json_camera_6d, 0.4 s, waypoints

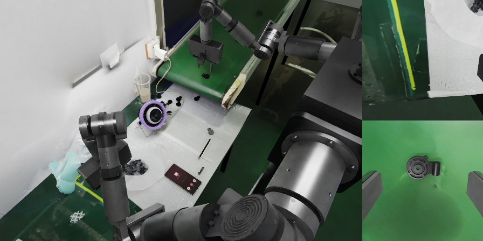R 119 -265 1128, 7 52 85, -86 -40 32, 58. L -226 199 784, 0 61 79, 66 -60 46, 80. Camera 969, -1 -63 -77
{"right": {"position": [0.119, -0.265, 1.128], "rotation": [-0.510, 0.751, -0.419, -0.857, -0.404, 0.320], "gripper": 0.058}, "left": {"position": [-0.226, 0.199, 0.784], "rotation": [-0.755, -0.518, 0.403, 0.656, -0.596, 0.463], "gripper": 0.080}}

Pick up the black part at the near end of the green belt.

{"right": {"position": [0.122, -0.259, 1.142], "rotation": [-0.503, 0.756, -0.419, -0.861, -0.394, 0.323], "gripper": 0.057}, "left": {"position": [-0.226, 0.202, 0.783], "rotation": [-0.755, -0.517, 0.404, 0.656, -0.596, 0.462], "gripper": 0.080}}
